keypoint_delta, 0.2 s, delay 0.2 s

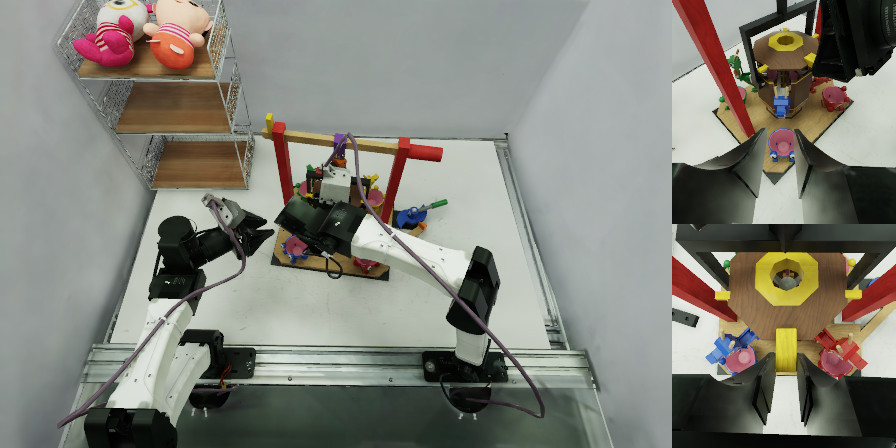R 11 741 448, 12 58 81, 99 -1 -14, 20. L -140 717 415, 79 9 60, 60 0 -80, 29. Camera 953, 2 86 51, 100 -3 0

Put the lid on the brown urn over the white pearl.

R497509505524496500484497504 L500500500503500496497500504
